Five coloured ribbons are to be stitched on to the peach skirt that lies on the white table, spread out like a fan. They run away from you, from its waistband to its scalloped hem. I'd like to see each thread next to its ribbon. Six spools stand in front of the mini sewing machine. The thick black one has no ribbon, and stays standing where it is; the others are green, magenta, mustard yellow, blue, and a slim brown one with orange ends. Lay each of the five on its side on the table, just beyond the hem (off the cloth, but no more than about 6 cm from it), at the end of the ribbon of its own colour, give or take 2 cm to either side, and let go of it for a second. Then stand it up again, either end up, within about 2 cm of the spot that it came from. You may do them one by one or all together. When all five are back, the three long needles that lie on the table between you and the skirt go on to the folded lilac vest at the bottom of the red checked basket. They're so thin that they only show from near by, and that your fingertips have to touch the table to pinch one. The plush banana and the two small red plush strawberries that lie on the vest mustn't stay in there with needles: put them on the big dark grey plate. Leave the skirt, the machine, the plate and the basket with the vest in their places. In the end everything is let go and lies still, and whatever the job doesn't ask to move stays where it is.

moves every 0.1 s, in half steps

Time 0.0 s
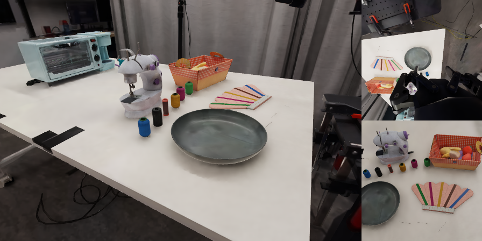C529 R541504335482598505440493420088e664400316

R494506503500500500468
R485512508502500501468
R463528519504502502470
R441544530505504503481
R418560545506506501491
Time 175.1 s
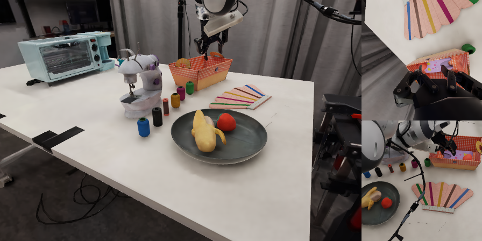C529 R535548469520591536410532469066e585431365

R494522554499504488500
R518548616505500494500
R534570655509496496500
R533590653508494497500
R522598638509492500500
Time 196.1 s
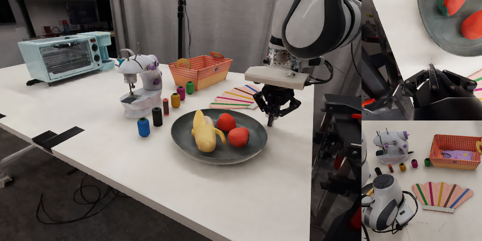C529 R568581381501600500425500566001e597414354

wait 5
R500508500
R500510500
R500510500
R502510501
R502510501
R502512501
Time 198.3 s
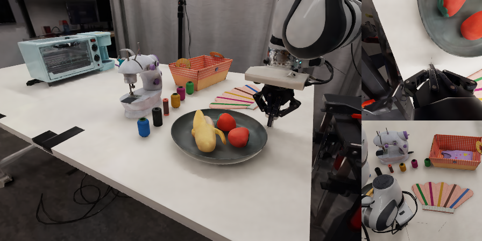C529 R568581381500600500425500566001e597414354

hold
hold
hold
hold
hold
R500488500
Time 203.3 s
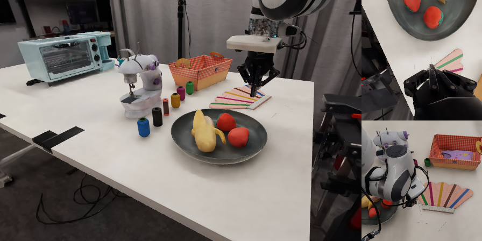C529 R558564405499600500427499568001e604409351

R438472648
R439472646497500496500
R438472644
R439470642500500496500
R439466642501500498500
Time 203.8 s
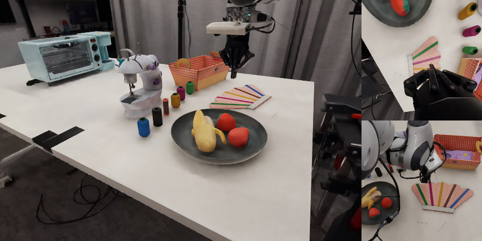C529 R548557432500600500429500570001e599415360

R439464642
R439462642502498501500
R439462642504498502500
R439468642507498504500
R437474641506498505500
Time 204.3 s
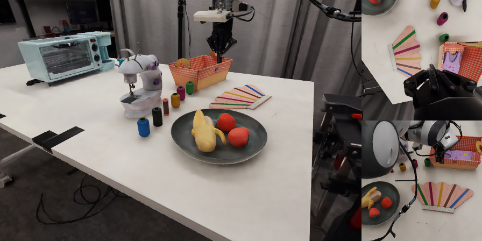C529 R539550458498600503430496571001e595424369

R436488636506498505500
R434498630508498506500
R431516622507496508500
R429530614505496507500
R434556592503496508500
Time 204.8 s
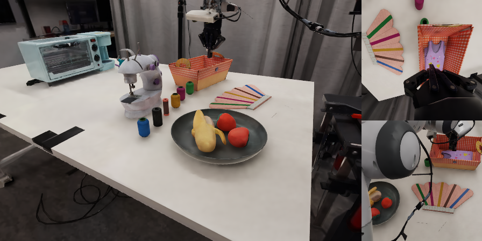C529 R532551481496599509430491571001e591439380

R439578577503496508500
R446596551501496507500
R452602531501496507500
R457580518501496507500
R459554514501496507500
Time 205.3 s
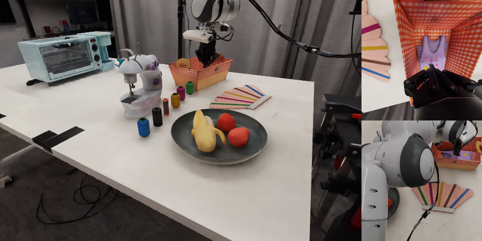C529 R530570488497600509430491571001e588457388

R460526511502496510500
R461510509502498510500
R465500506502498510500
R468498506503498508500
R469496504503498508500
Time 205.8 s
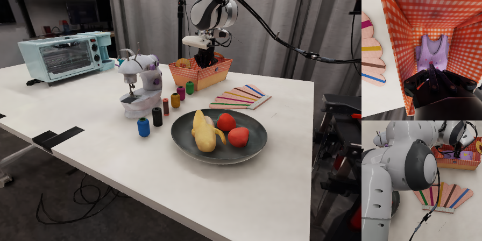C529 R529574489496599509430491571001e588462389

R470494502503498508500
R470492502503498508500
R470490500503498508500
R470488500503498508500
R470488500501498507500
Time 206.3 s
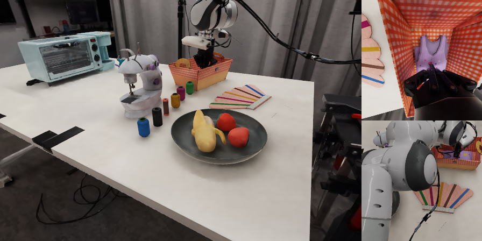C529 R527574490495599510430489571001e588463389

R476490499501498507500
R485494499
R492498498
hold
hold
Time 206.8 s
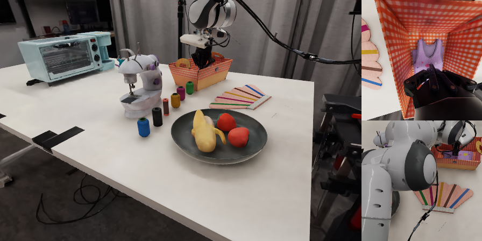C529 R525573490492599510430487570001e588463389

hold
hold
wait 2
R502500501501500498522
R502500501501500498522
R502500501501500498520
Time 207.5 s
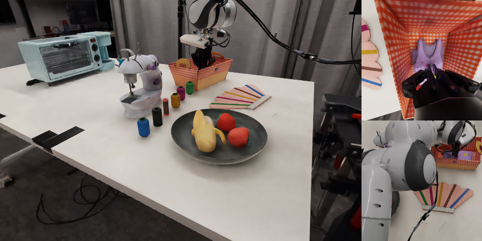C529 R525573490492599510430487570017e587463389

R502500501501500498510
hold
hold
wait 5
R503488499
R503474499
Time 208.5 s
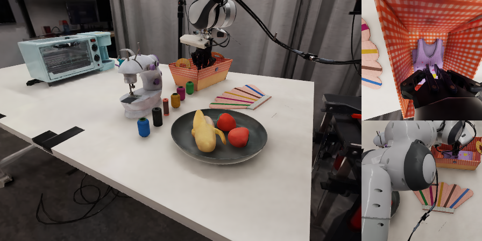C529 R525573490493599511429487570023e587462388

R505436496
R506400489
R517376468492500503508
R532368442487498502508
R555390409480496503506
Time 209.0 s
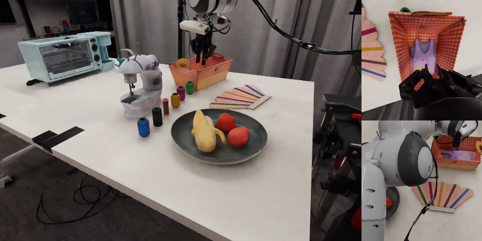C529 R525557491491599512430485570031e589453386

R571416386477494506500
R582446360473492504500
R585466342472492506500
R587480329474492502500
R587486322475492500500
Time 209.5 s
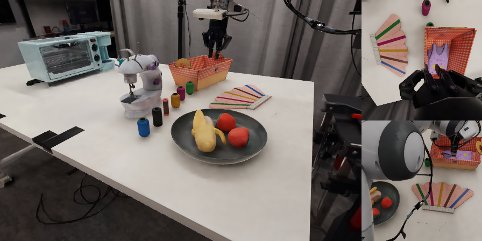C529 R538550473490600499428494569030e595433379

R586492319481494497500
R583498320487494495500
R584504323494496490500
R588510327498496486500
R592516334504498484500
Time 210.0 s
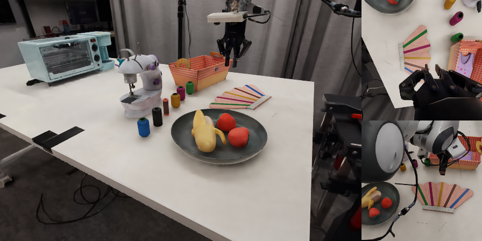C529 R551554447496600493427502568030e600419367

R593520336508500484500
R593522339511502488500
R593524341512502490500
R592526343508502497500
R591528344506500501500
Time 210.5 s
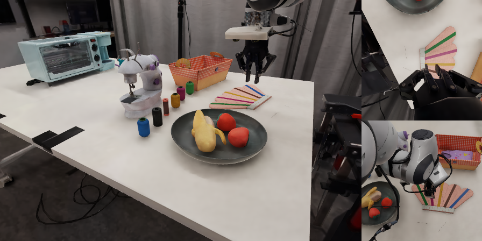C529 R566562422504600499428504570030e604411357

R586534353503500506500
R580540361503500511500
R557546392502500510500
R538548423498496508500
R521538459497496505500
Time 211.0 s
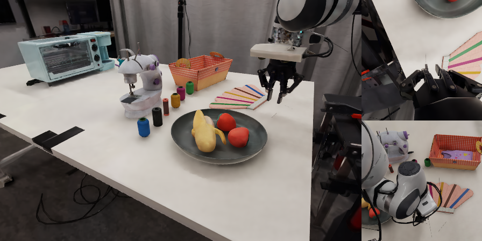C529 R578571402500600501429500571030e606409355

R509534482
R505528494
R501526494
R497522494
R492518494
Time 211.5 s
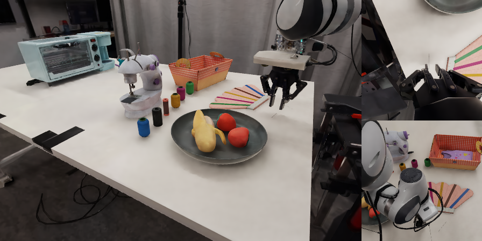C529 R580576401500600500429500571030e605411359

R492514494
R493508496
R493506496
R493504496
R494502495
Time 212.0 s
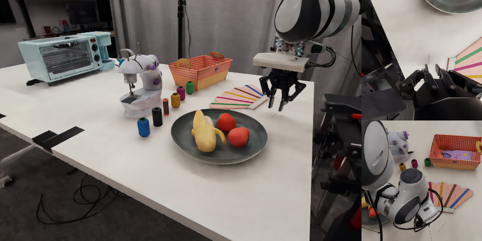C529 R579577401500600500429500570030e604412361

R496502495
hold
hold
hold
hold
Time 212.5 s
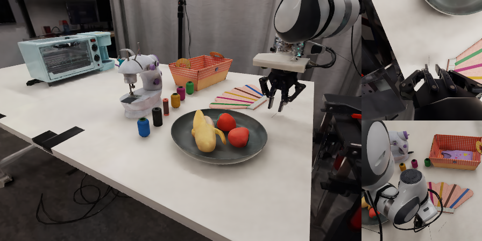C529 R579577400499600500428500569030e604412361

hold
R499506497500498500500
R498510495500496500500
R500510496
R500512496501496498500
R498512495501494498500
R497512496
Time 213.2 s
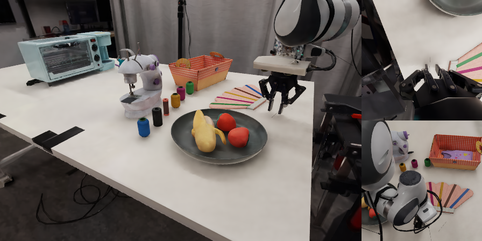C529 R579579400499600500426500568030e603414362

R496512498
R497510501
R498510504
R498510504
R498510504
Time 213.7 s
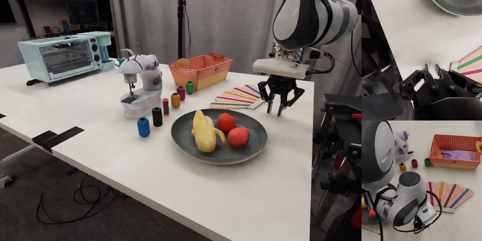C529 R578581399500600500426500567030e602415363

R498510504
R500500500
hold
R500498500
R501496498
R501494498
R501492498
R501492498
R501492498500500500470
R501492498500500500470
R501492498500500500472
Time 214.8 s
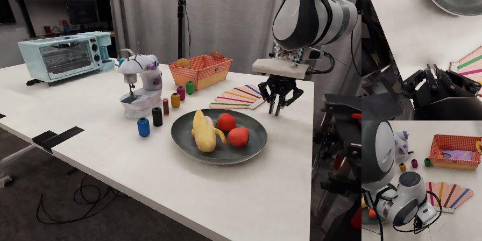C529 R578581399500600500426500567012e602415363

R502492496500500500483
R502494496500500500493
R502494496
R502494496
R502494496
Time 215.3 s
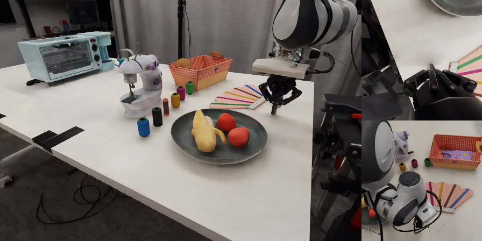C529 R578580400499600500425499567001e602415363

R504494497
R505496496
R505498496
R502500496
R501512498
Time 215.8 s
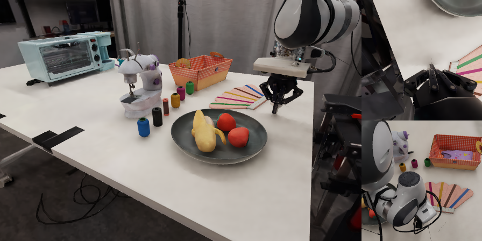C529 R578580399499600501425499567001e603414363

R498514499
R498514499
R498516499
R498516499
R497518501
R497516501
R497518501
R499518502
R499520502
R500500500
R500500500
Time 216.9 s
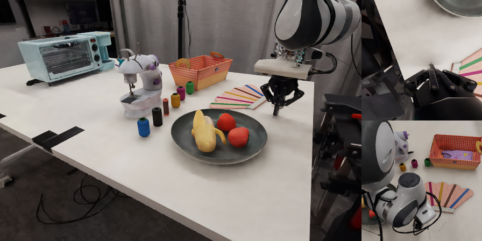C529 R579581398500600499426500567001e603415363

hold
hold
hold
hold
hold
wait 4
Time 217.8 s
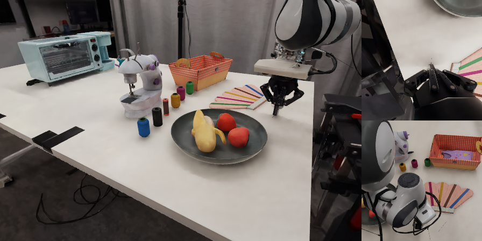C529 R579581398500600500425500567001e603414363

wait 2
R500488500
R500478500
R500452500
R500428500
R496412500496500500500
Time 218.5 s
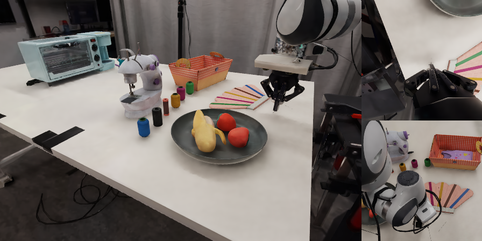C529 R579576400500600502426498567001e604412359

R491404500494500499500
R491420500494500499500
R495438502494500499500
R502462496495500497500
R507480495495498497500
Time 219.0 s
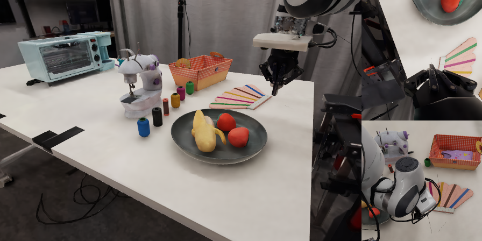C529 R576564402498600501426498567001e612405351

R510492494496498495500
R508496493496498495500
R507498495496498495500
R506496497496498495500
R503496499
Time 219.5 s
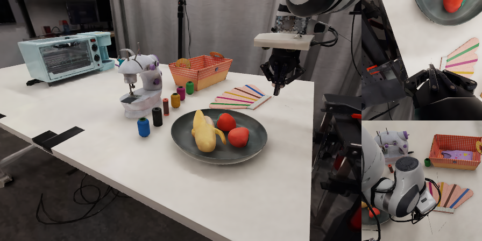C529 R577564401500600499426500567001e613404350

R500494500
R496496503
R496498503
R496500503
hold
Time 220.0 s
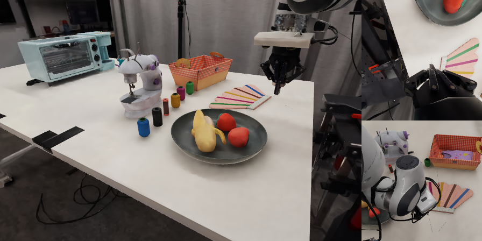C529 R577563401500600499425501567001e614404350

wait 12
R493500512
R488498523
R469492554
R457488581
R442484610499502497500
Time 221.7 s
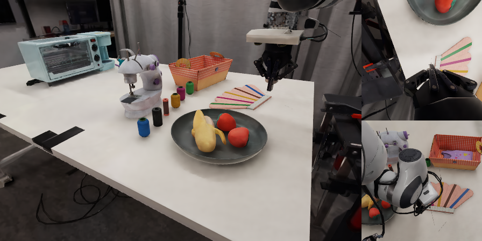C529 R572561407500600499426501567001e612405352

R435482628497502496500
R432482638496502495500
R428484641496502495500
R428484641497502494500
R427484640498500495500
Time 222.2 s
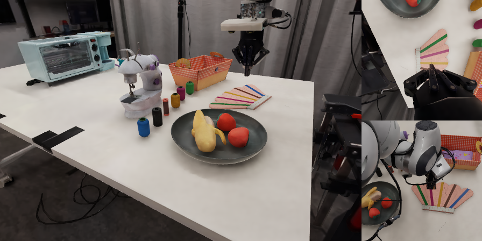C529 R559556431502600497428503569001e604412359

R426482637
R427480635499500497500
R427478635
R427476635500502500500
R426480633502502501500
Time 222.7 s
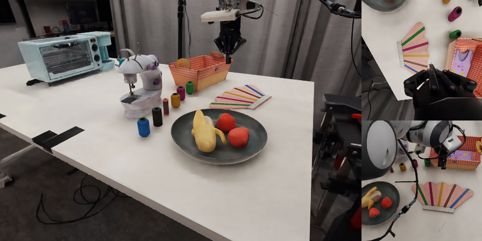C529 R547550454503600497429504570001e596422368

R425486630503502504500
R425498621
R425508617502502505500
R427522609501502507500
R428532602500502509500
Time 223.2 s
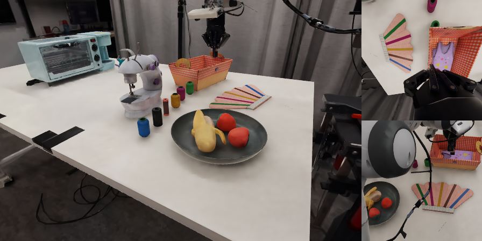C529 R537549474504600501429503570001e591437378

R437556586498500508500
R441576573497500510500
R452598552497502510500
R461612536497502510500
R468592522497502510500
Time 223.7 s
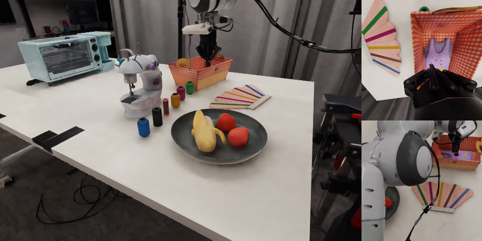C529 R533565483505600500429504570001e588456387

R470568518499502511500
R470538518501502512500
R473520517500502513500
R474508516502502514500
R476506515500502513500
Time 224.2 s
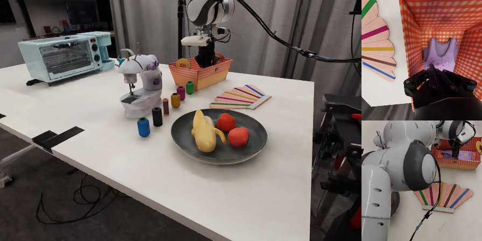C529 R532573484506600500429504570001e587464389

R479502514500502513500
R479500514500502513500
R480498512500502513500
R479496509500502513500
R479496509500502513500
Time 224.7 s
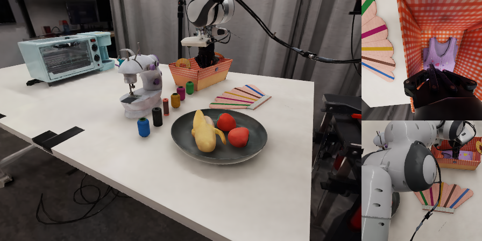C529 R531574484505600500429504570001e587465389

R479496509500502513500
R484496510499500511500
R492498507499500506500
R495500504
hold
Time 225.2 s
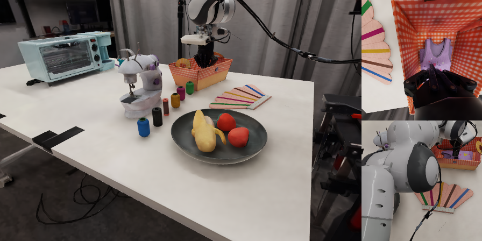C529 R529573486500600499430500571001e588465390

hold
hold
hold
hold
hold
hold
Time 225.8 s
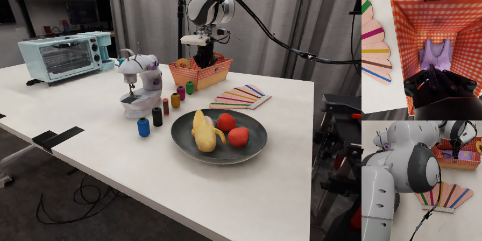C529 R529573486500600499429500571001e588466390

R503498499501500498522
R503498499501500498522
R503498499501500498520
R503498499501500498510
hold
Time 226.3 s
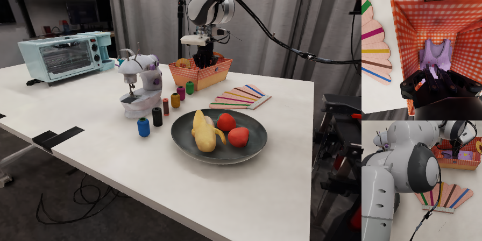C529 R529573486500600499429500571023e588466390

hold
hold
hold
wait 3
R501488498
R501474498
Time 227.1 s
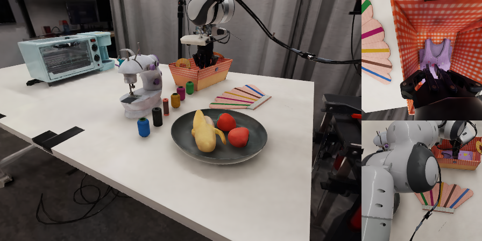C529 R529573486500600500429500571023e588465390

R503434495
R504398493
R519378476496494500507
R537372456492490498507
R559396431491482495507
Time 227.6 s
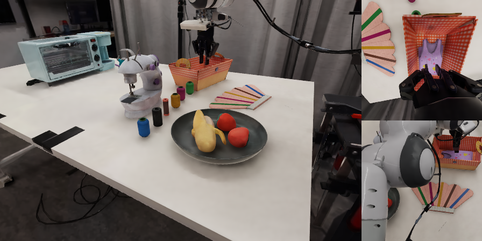C529 R529557487499600502427498569030e589455387

R575420413490478493500
R589450395489472492500
R594470389490468493500
R602488384492464494500
R605498381494460495500
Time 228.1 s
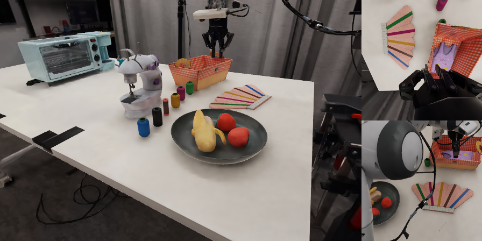C529 R542550473503600497417504556031e593435379

R609508374494458495500
R608514371493456496500
R609518370495456497500
R609520370496454500500
R606518371496454503500
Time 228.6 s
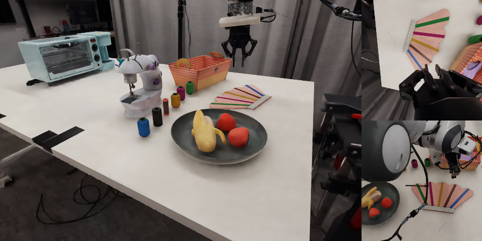C529 R562556454507600494406509533031e600421371

R605514370496452503500
R602510370499452506500
R598510373501452507500
R595512374503452511500
R595516376505454512500
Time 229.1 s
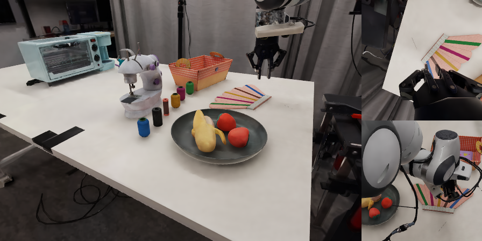C529 R581562433506600495400507506031e609412364

R590526380507452513500
R585534386507452513500
R561544414507456513500
R537550443504462509500
R514542473503472506500
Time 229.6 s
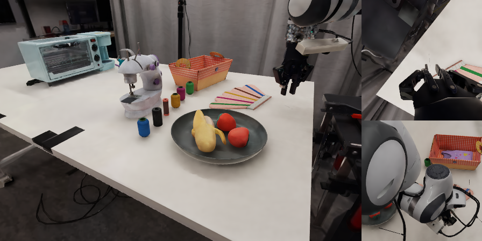C529 R595571415502600499402502480031e615408364

R501538494503478504500
R494534503503486504500
R490530506501492503500
R489526508
R488520510
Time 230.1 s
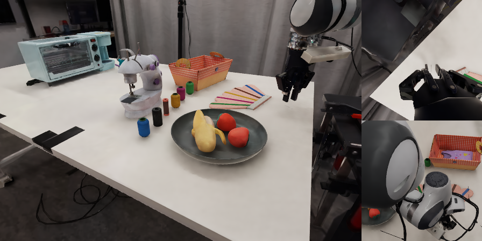C529 R596576414502600499404501473031e614411368

R486514513
R486512513
R486508513
R486508513
R487506511
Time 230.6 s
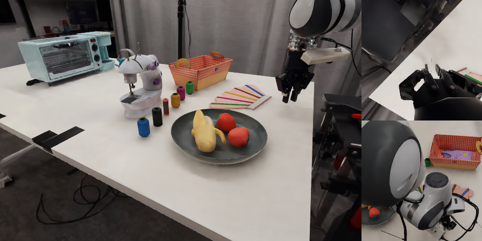C529 R596576414502600499404501473031e614412369

R487506511
R490506511
R494506508
R495504504
hold
